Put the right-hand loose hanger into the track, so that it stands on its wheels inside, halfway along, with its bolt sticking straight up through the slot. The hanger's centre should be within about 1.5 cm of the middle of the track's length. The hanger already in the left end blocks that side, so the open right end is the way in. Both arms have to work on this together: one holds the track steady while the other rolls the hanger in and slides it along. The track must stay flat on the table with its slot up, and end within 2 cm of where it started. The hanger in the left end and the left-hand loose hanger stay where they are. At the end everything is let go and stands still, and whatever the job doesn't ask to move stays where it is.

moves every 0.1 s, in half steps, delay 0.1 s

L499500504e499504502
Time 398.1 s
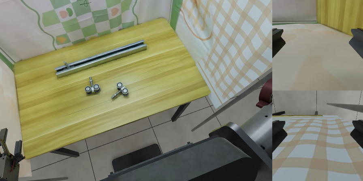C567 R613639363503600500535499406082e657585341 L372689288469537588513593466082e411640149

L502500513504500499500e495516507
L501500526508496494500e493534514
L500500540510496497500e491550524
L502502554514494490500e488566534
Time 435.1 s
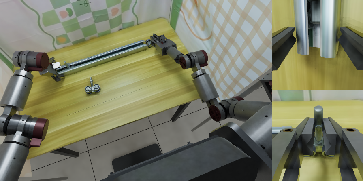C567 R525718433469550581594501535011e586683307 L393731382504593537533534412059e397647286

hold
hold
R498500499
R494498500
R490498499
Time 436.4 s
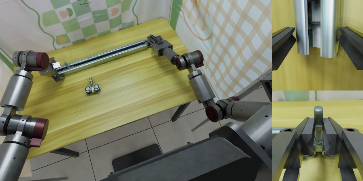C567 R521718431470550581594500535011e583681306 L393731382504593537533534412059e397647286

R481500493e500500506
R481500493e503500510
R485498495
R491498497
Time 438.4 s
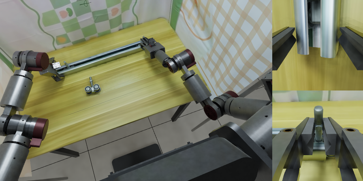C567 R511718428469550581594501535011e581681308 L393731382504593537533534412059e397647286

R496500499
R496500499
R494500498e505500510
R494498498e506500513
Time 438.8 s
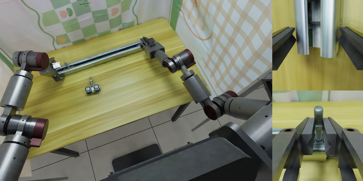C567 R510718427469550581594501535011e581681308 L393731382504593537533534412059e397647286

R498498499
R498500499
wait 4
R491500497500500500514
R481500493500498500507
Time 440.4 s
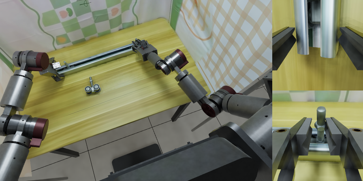C567 R499718423466550579592500540019e578679311 L393731382504593537533534412059e397647286

R474500491500494500500
R477500492
R477500492500496500500
R474500489500494500500e502498511
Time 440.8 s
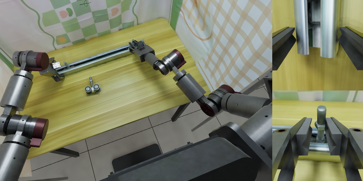C567 R494718422463551578590500543019e577678311 L393731382504593537533534412059e397647286

R474500491500494500500e502498513
R472498490502494501500
R474498491502494501500
R474500491
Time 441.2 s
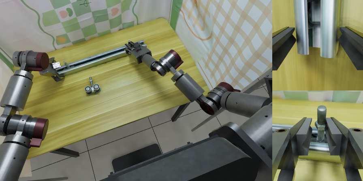C567 R489718419460550577588500547019e576678313 L393731382504593537533534412059e397647286

R474498491500494500500
R472498490500492500500e499496515
R474500491500494500500
R475498493500494500500
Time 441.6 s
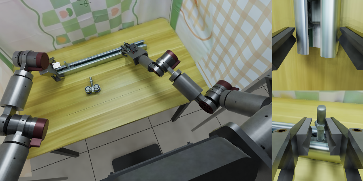C567 R482718416456550574586500551019e575677314 L393731382504593537533534412059e397647286

R472498490500494500500
R474498491500494500500
R474498491500492500500
R474500491500492500500
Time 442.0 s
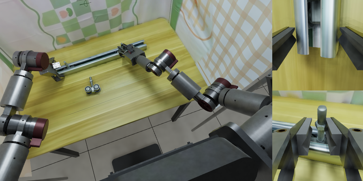C567 R477718415453550572584500555019e573675316 L393731382504593537533534412059e397647286

R474500491500494500500
R472498490500494500500
R470498489500492500500e498492516
R474498491499492502500e500494519
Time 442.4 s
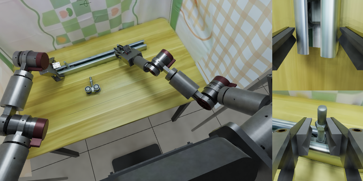C567 R471719412449551570580500559019e572674317 L393731382504593537533534412059e397647286

R475496493500492500500
R475498493500494500500
R471498492500492500500
R474498491500492500500
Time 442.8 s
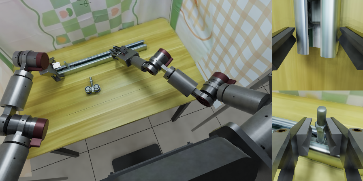C567 R466719411445551566577500564019e571673320 L393731382504593537533534412059e397647286

R474496491501492503500
R483498494
R484500497500496500500
R476500491500494500500
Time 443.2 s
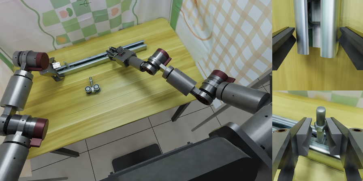C567 R462719409442550564574500568019e570671321 L393731382504593537533534412059e397647286

R472498490500492500500
R474496491500492500500
R474496491500492500500
R474498491500490500500
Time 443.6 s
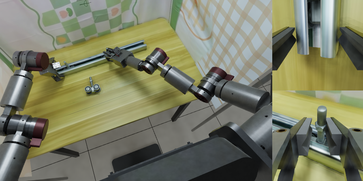C567 R457719407439551561570499572019e568669323 L393731382504593537533534412059e397647286

R477496494499492502500
R482498496499496502500
R481498493500494500500
R485498495
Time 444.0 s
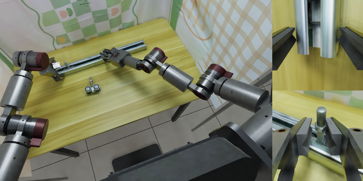C567 R452719405435551557566500575019e566667325 L393731382504593537533534412059e397647286

R486496497
R492498497
hold
R500500500500498500526 L500500500500500500524
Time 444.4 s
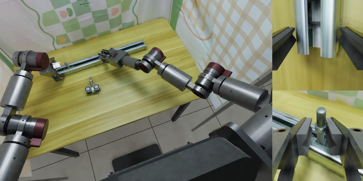C567 R450719405434551556565500576019e565666325 L393731382504593537533534412059e397647286

R500500500500498500526 L500500500500500500524
R501500503499500502517 L500500500500500500518
hold
hold
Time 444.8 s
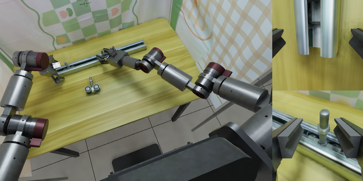C567 R449718404433550555564500577043e565666325 L393731382504593537533534412082e397647286

hold
hold
R506490494 L498488495
R513482488 L499478491
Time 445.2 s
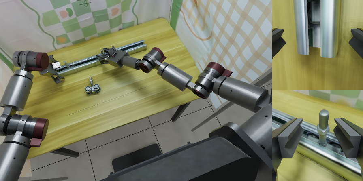C567 R449717404433550555564500577043e566666325 L393730382504593537533534412082e396648285

R526476480501504498500 L497464484
R535468474501508498500 L497454480
R539460469500512500500 L495450477e473510486
R539458469498518499500 L496448475e472506488
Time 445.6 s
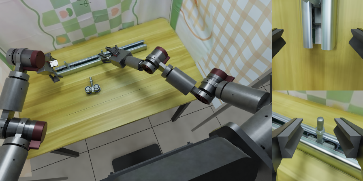C567 R455710401436549559567500574043e569671321 L394721380505593538533534412082e394650283

R532454471499516497500 L494454476
R522446474500512500500e495504483 L494458481
R509466486500506500500e500500500 L497476490
R501490496 L497494497
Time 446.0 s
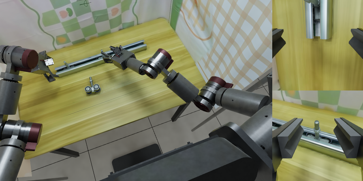C567 R461700395442550565575501566043e569674314 L393712376504593538532534412082e390651282

hold
hold
hold
hold
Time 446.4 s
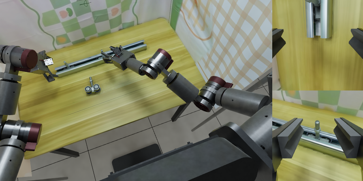C567 R461700395443550565575500566043e569674314 L393712375504593538532534412082e390651282

hold
hold
hold
hold
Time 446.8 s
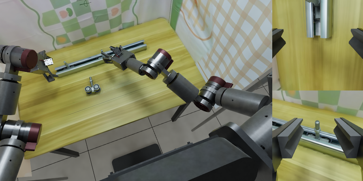C567 R461700395443550565575500566043e569674314 L393712375504593538532534412082e390651282

hold
hold
hold
hold
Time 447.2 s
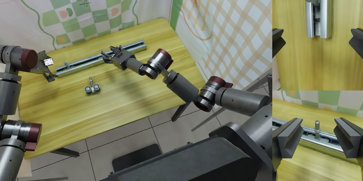C567 R461700395443550565575500566043e569674314 L393712375504593538532534412082e390651282

hold
hold
hold
hold
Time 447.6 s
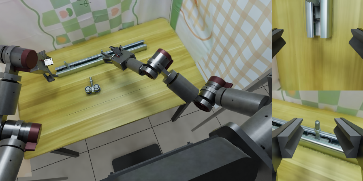C567 R461700395443550565575500566043e569674314 L393712375504593538532534412082e390651282

done
